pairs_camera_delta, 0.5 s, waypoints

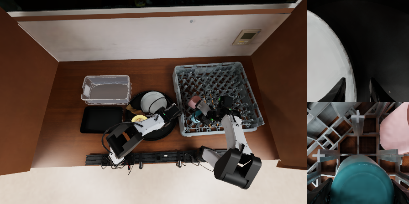R 293 81 827, -32 5 94, 66 -70 27, 63. L 65 74 900, 1 -15 99, 60 79 11, 27. Camera 895, -1 -36 -93

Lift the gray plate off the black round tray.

R: position x=+0 y=+1 z=+0 rotation rx=-0.1 ry=+0.1 rz=+0.4 grip=+19 | L: position x=+0 y=+0 z=+0 rotation rx=-0.1 ry=+0.1 rz=+0.0 grip=-27
